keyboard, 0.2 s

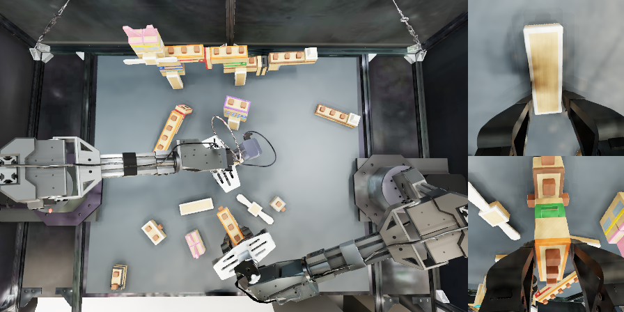R 15 768 -117, -19 93 31, -86 -1 -51, 31. L -33 836 58, 0 100 0, 45 0 -89, 31. Camera 850, 2 99 11, 100 -2 0

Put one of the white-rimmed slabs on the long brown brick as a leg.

R> x31 L> d2 r7 s1 q1 x31
